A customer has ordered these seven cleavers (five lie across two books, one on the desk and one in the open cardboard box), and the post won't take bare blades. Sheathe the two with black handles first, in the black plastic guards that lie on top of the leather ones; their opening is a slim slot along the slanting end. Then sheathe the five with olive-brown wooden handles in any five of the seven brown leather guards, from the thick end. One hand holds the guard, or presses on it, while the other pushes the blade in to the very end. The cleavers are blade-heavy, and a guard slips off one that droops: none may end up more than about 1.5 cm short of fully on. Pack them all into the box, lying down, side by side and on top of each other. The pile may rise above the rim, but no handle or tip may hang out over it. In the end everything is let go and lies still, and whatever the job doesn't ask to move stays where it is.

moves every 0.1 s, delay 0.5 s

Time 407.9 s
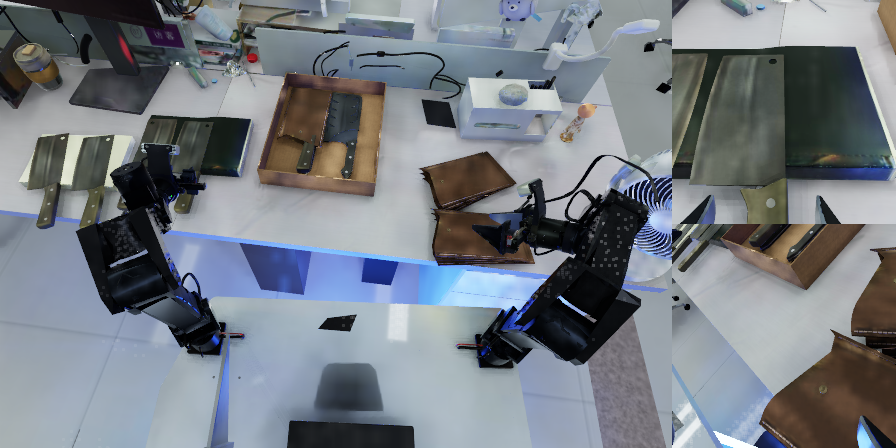C560 R576673350426546549567547558087 L407688394505544590600502494047

L502501499
L501502499
L501502499
L501501500
L502502500
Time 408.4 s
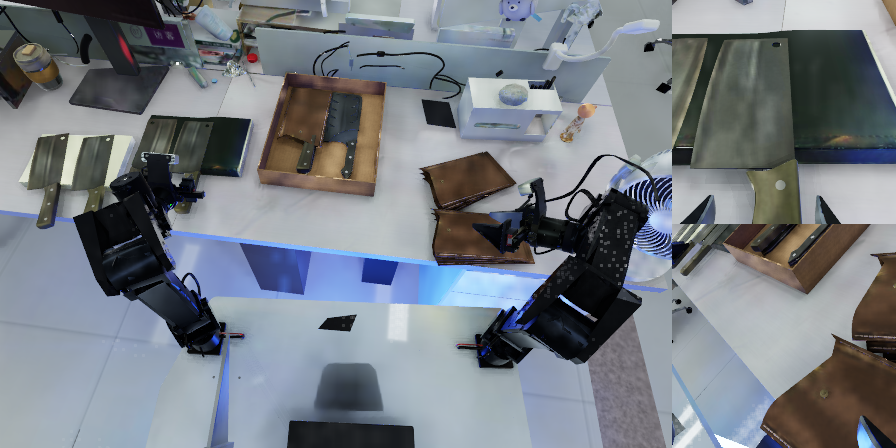C560 R576672351425545549567547558087 L406693393507544590600502492047

L502502499
L502502499
L502502499
L502502500
L502511500
L503520501499500498500
L503527502
L502527503
L500524502500500498500
L500519502
L501510501
L502504500
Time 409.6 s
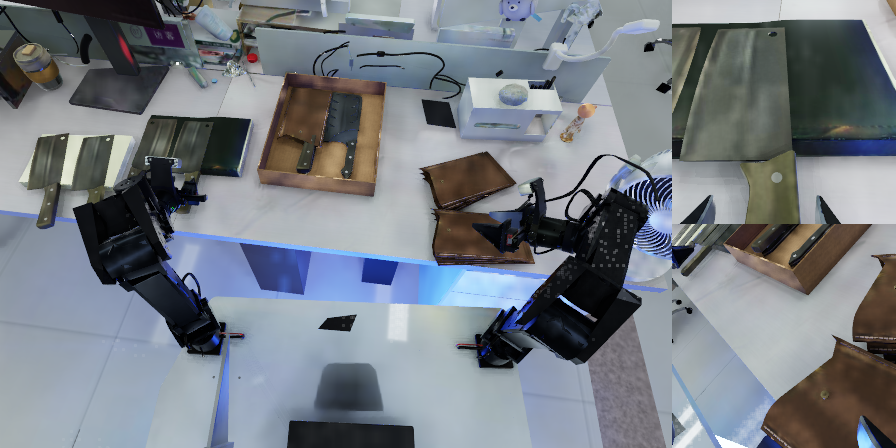C560 R576672351425545549566547558087 L406698393508544589600501491047

L502502499500500499460
L503503498499500499460
L502503499499500499467
L501503499499500498467
L501503498499500498467
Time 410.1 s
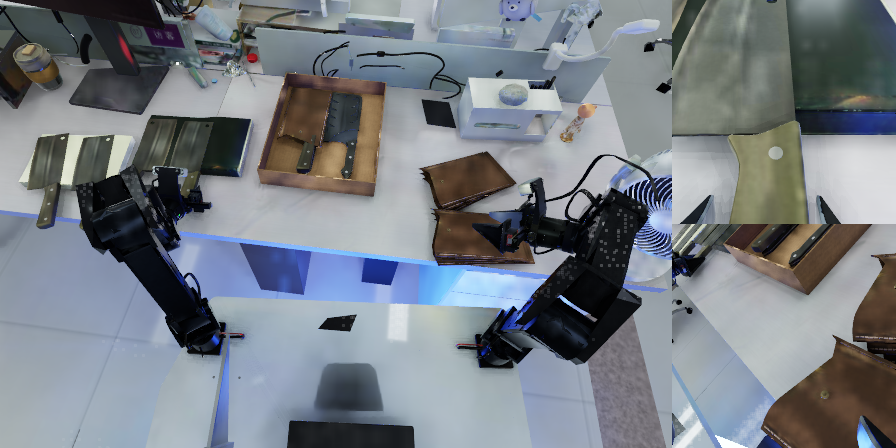C560 R576672351425545549566547558087 L406707394508544589600501491047

L501480502502501500490
L500458506505502502490
L500437508508503503490
L501425508511503503490
L503439504509503502490
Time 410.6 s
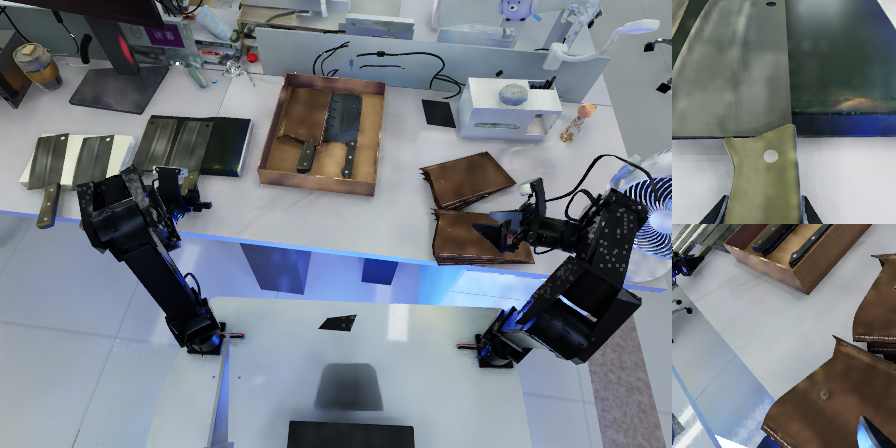C560 R576672351425545549566547558087 L406706395508543590600501491033

L504457501506503500490
L503481500502502499490
L501493501
L501493502503501501490
L501491503504501501490
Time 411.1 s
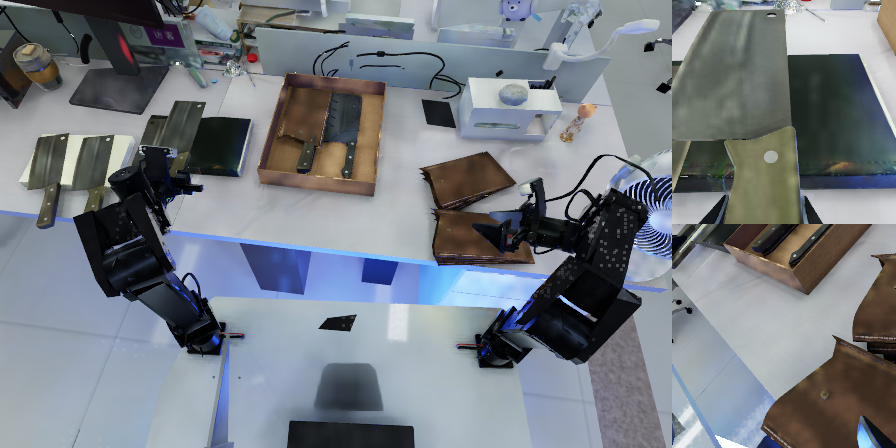C560 R576672351425545549566547558087 L406686396507538592599504491033

L501489504504501501490
L501489504504501502490
L500489503504502502490
L500488503504502502490
L500488504505502502490
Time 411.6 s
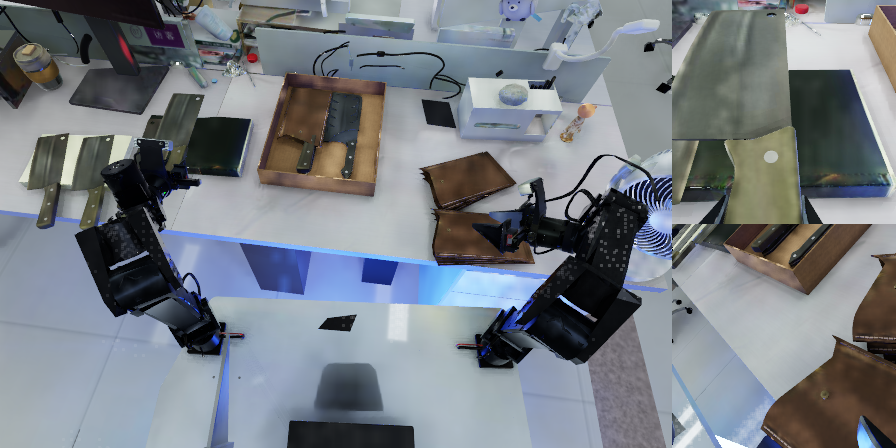C560 R576672351425545549566547558087 L406682395508539592600502490033

L501487504505502502490
L501486505505502502490
L501487505505502502490
L501487505505502502490
L501486505505502502490
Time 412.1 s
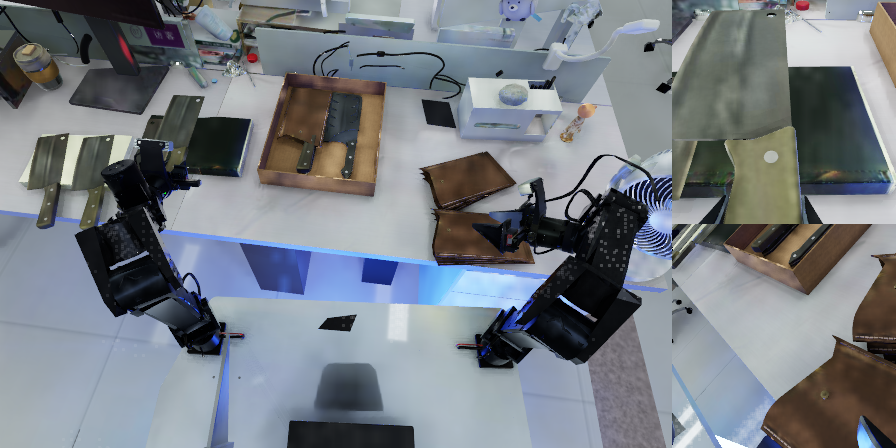C560 R576672351425545549566547558087 L406683395508540592600502491033

L501486505505502502490
L512485496504501501490
L522483488503501500490
L537478480503505500490
L545474475503510502490
L545477476503517503490
L542483479502523503490
L541491479500526503490
L542490478501527503490
L542487477502527503490
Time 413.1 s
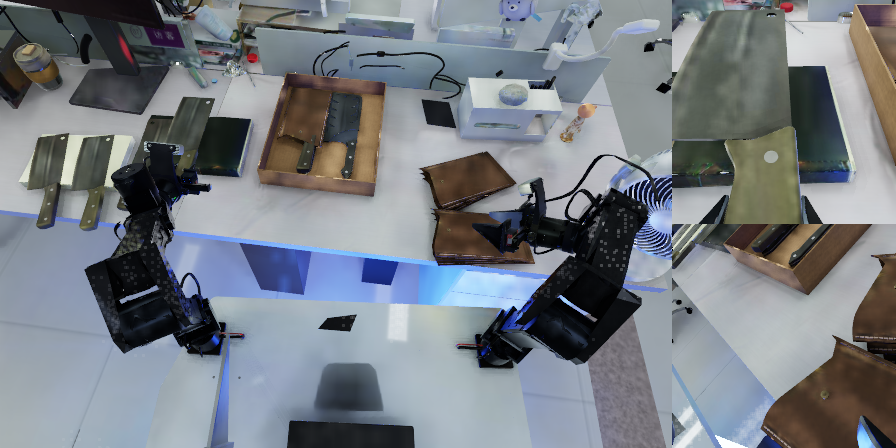C560 R576672351425545549566547558087 L416678389511540591599502488033

L542487477502528502490
L542488476502528501490
L543488474502528500490
L543488474502528499490
L543487474501528499490
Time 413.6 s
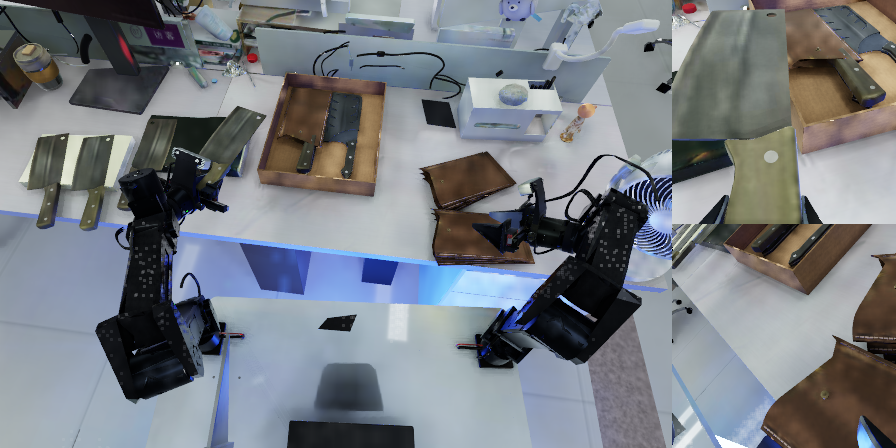C560 R576672351425545549566547558087 L433675378538544582590504456033

L542487473501528498490
L542487472500527497490
R500512501499500501500 L542487472500527497490
R499523503498500502500 L541486472500527496490
R499536505498500502500 L539487473500526498490
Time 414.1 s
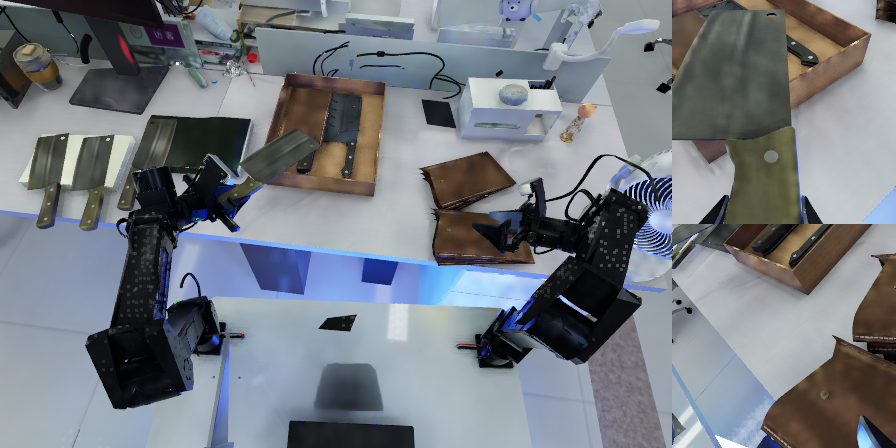C560 R576672351425545549566547558087 L449674369564548560566505425033

R499542507498500503500 L538489473499525499490
R500536507 L537491473499524499490
R501527506499500501500 L536494474498524499490
R501513504 L530514482498517497490
R501505502 L524533490499510495490
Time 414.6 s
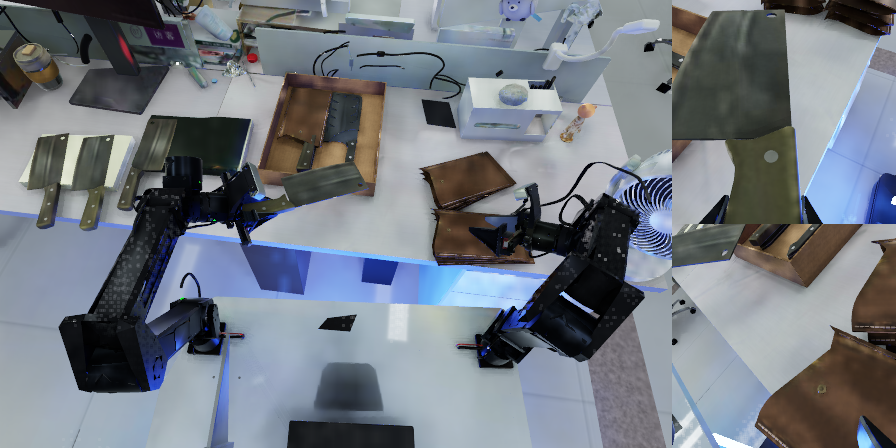C560 R575678351424544548565550557087 L466672359579553530533504406033

L525525497500504495490
L530505501502502495490
L523490502502502493490
L511491500500502494490
L505493497498502495490
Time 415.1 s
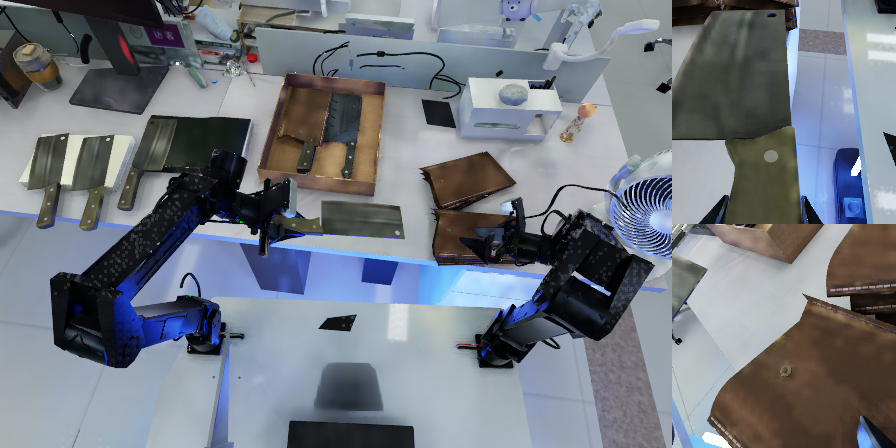C560 R575691353423543547564554555087 L480677351582558502500502400033

L504493497499502496490
L505492497499502495490
L505492497499502495490
L505492497499503495490
L505492496500503495490
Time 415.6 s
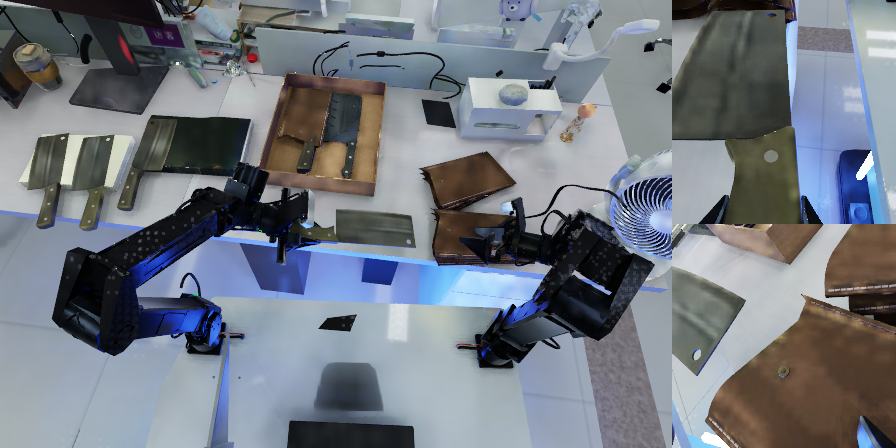C560 R575692353423543547564554555087 L487683352582558502500504400033

L505491496500503495490
L505491497500503495490
L505491497499503495490
L505491497500503495490
L505491496500503495490
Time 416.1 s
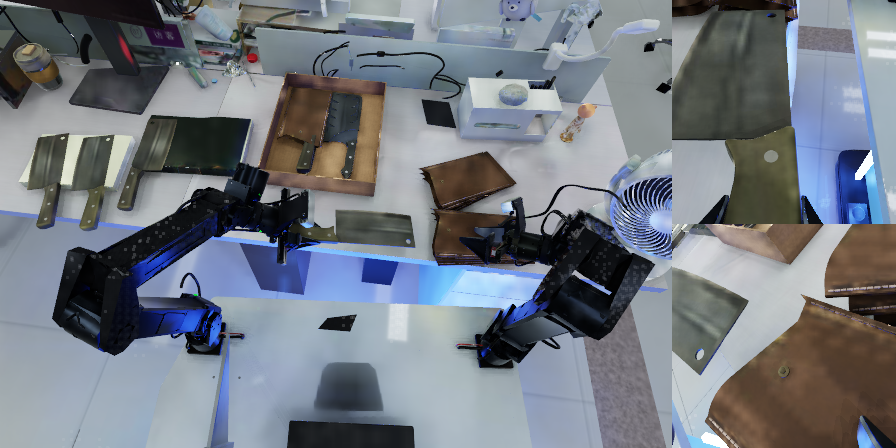C560 R575692353423543547564554555087 L487684352582558502500503400033

L512490498500503495490
L518490499500503495490
L522489500500502495490
L522488500500502494490
L515490499499502495490
L507493497498502496490
L504493497499502496490
L504492497499502496490
L504492497499502496490
L504492497499503496490
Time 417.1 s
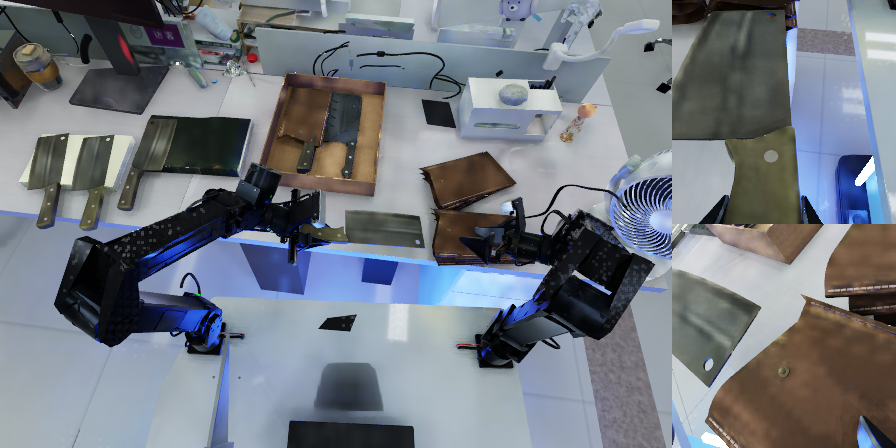C560 R575692353423543547564554555087 L493684352582558501500502400033

L504492497500503496490
L504492497500503496490
L505492497500503495490
L505492497500503495490
L505491498500503495490
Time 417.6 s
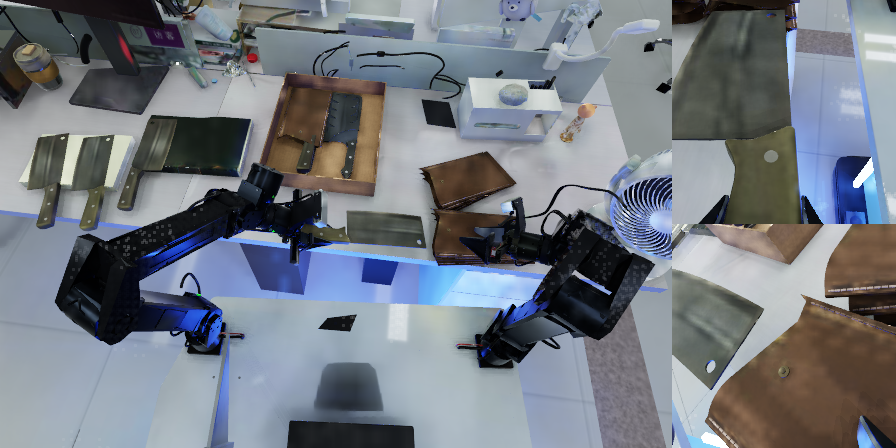C560 R575692353423543547564554555087 L493684352582558501501501400033

L505491497500503496490
L505491497500503496490
L505491498500503496490
L504491498500503495490
R511503503496503496500 L510489499501503495490
R522506505491507493500 L516487501502503494490
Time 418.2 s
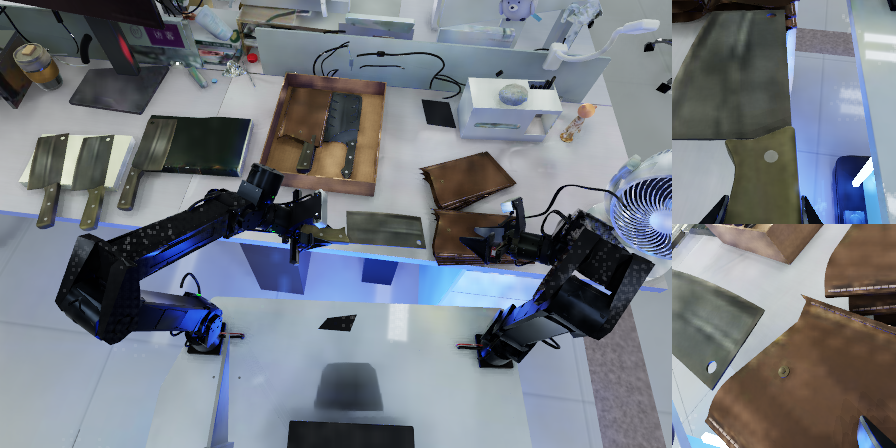C560 R575692353423543547564554555087 L493684352582558501501501400033

R531510506487510489500 L521488502502502494490
R534512506485511488500 L523489502502502494490
R525517504488508491500 L523491501501502495490
R515521502491505494500 L523491501501502495490
R506520495491503496500 L527492501502502495490
R502516491491501497500 L532492502502501494490
R501514490491500497500 L534493502501501494490
R501514489491500496500 L535492503501501494490
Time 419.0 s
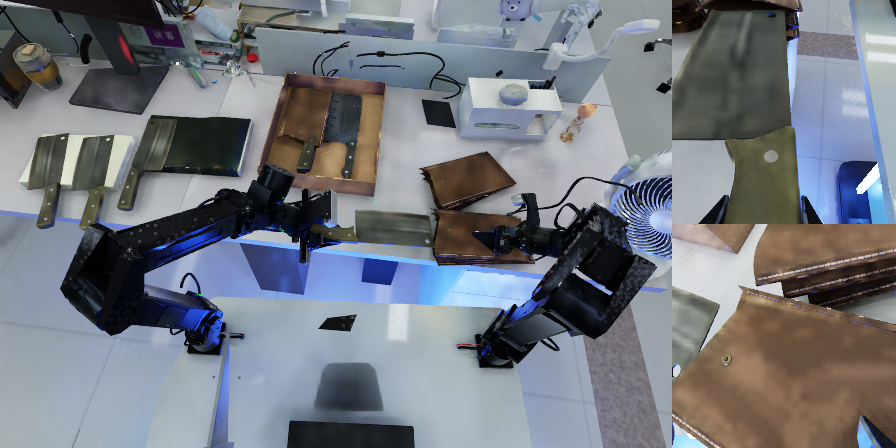C560 R585694355434558548575553539087 L499685353582557501500502400033

R501514489491500496500 L536492503502501494490
R501515488490500497500 L536492503502501494490
R501515488490500497500 L536491503502501494490
R501514488490500496500 L536491503502501494490
R501514488490500496500 L536490502502501494490
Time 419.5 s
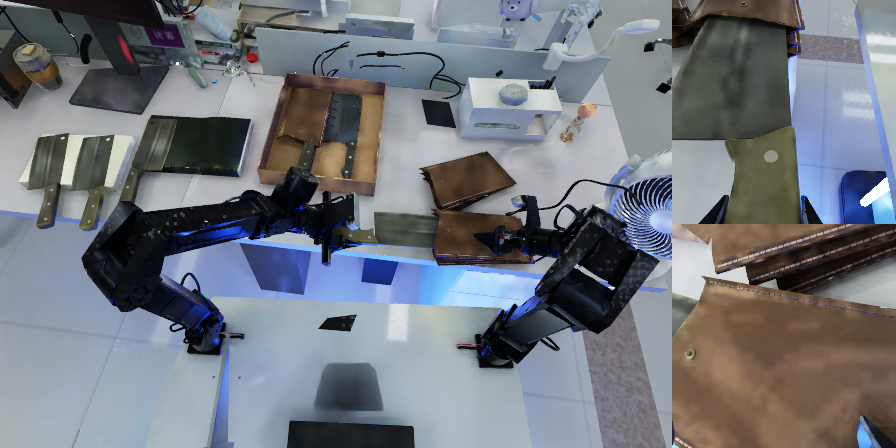C560 R587698355437562547578553534087 L510687353582557501500502400033

R501514488490499496500 L536490502502501494490
R501514488490499497500 L536490503501501494490
R501514488490499497500 L537490503502501493490
R501514487491499496500 L537490502502501493490
R501514487491499496500 L537489502502501493490
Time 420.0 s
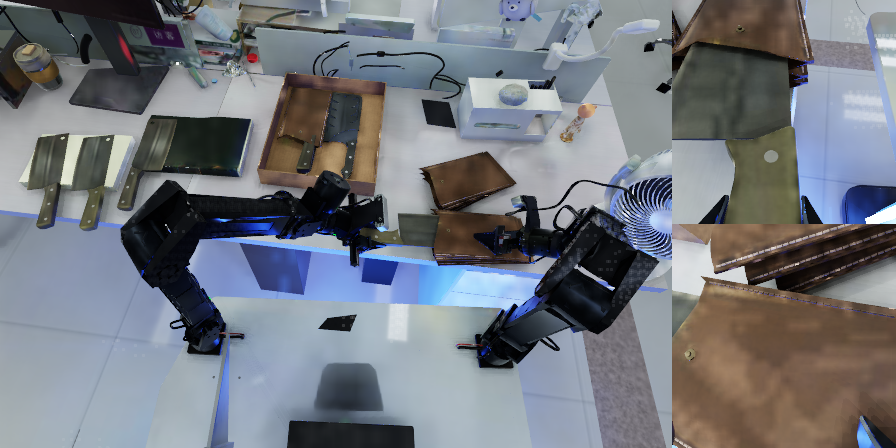C560 R587698355437562547578553533087 L523690354582557502500503400033

R501515487491499496500 L533488502502501494490
R501514487491499496500 L529487502502501494490
R501514487490499496500 L526486502502501494490
R501514487490499496500 L525486501502501493490
R501515487490499496500 L524487500502501494490
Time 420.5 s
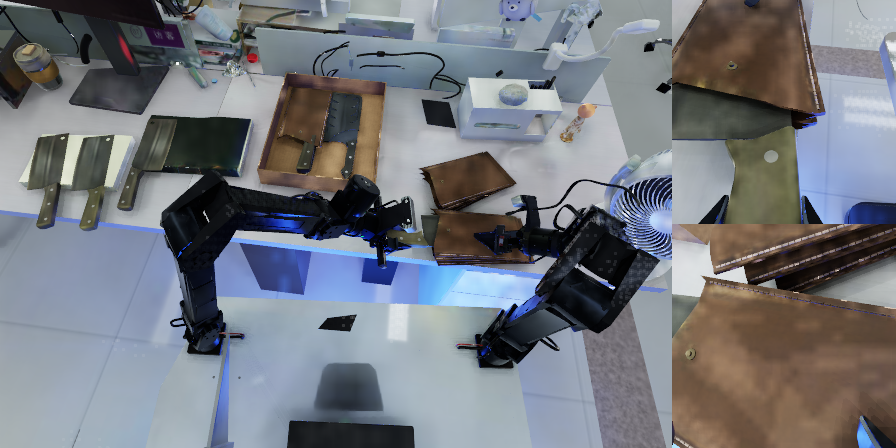C560 R587698355437562547578554533087 L538694355582557502501502400033

R501515487490499496500 L524488500502501494490
R501514487490500496500 L515490499501502496490
R500514487490499497500 L508492498501502497490
R501503493495499498500 L507492498501502497490
R503491500501499498500 L507492498501502496490
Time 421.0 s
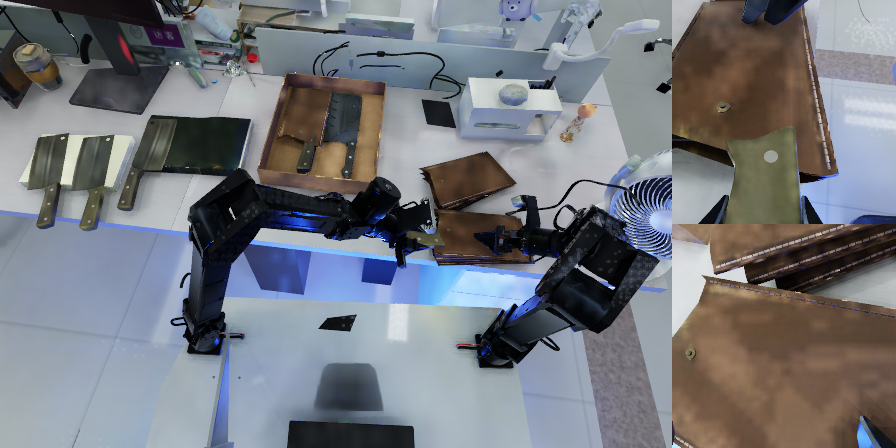C560 R587698355437562547578554533087 L547695355582557502501502400033

R506481500 L507492498501501496490
R509471500 L506491498501501497490
R505480499 L505491498501501497490
R500493497 L505492498501502497490
R499500498 L505491499501502497490
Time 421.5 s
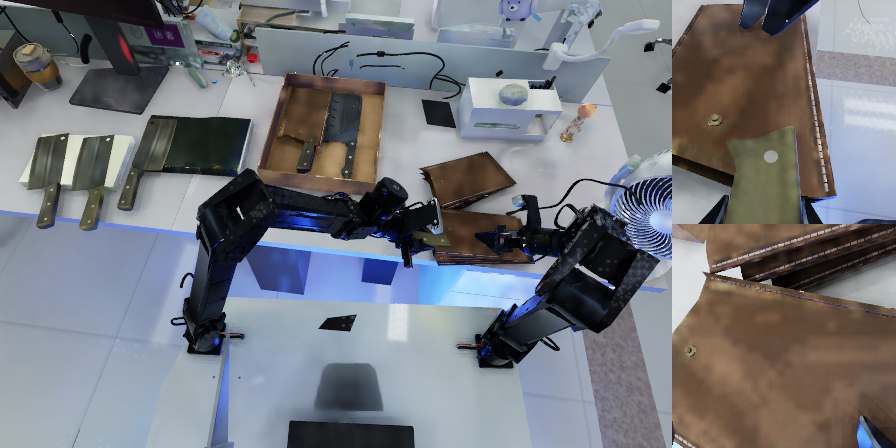C560 R588697355438563547578553533087 L551696355582557502501502400033

L505491499500502497490
L505492498500502497490
L505492498501502497490
L504492499501501497490
L505492498501501497490
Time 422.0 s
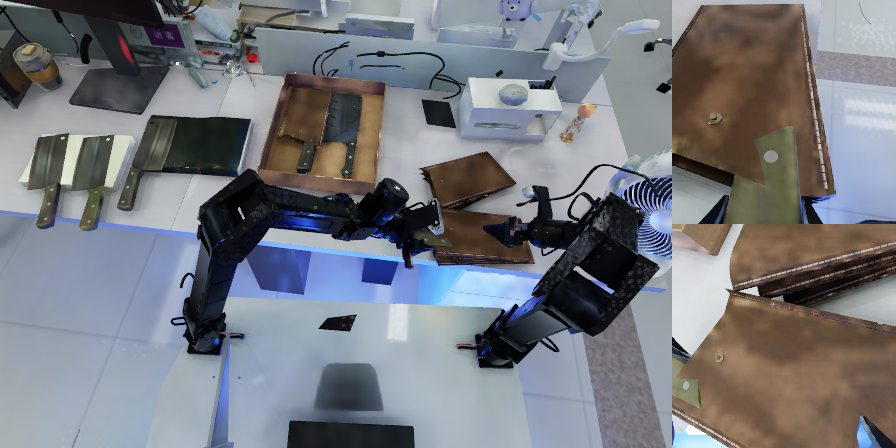C560 R590690356438563547579552533087 L551696355582557502501502400033

L505492499501502497490
L504492499501501497490
L504492498500502497490
L504492499500502497490
L504492498500502497490
R498479499 L508480495501502490490
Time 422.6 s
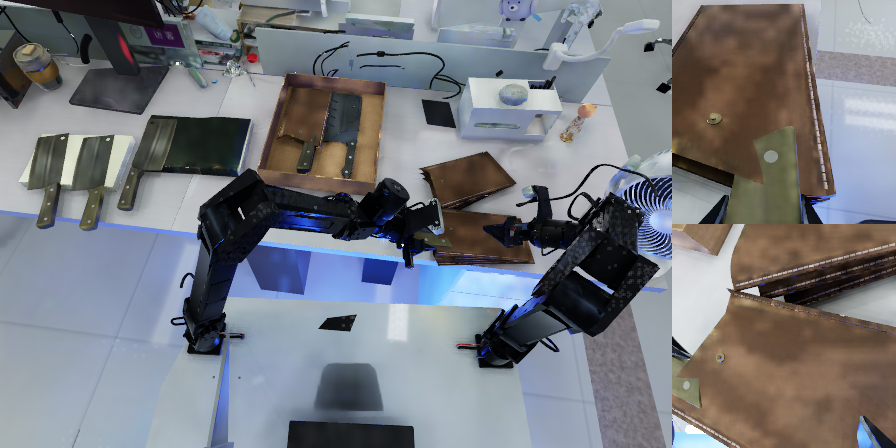C560 R590690356438563547579552534087 L551696355582557502501502400033

R496457498500500499500 L512468493502503484490
R494446495504500494500 L513457491503503480490
R493448492507500490500 L513447490503503477490
R502458491508500487500 L507434497503501476490
R511467492509500486500 L501425505504499476490
R517475492509499486500 L500432507504499480490
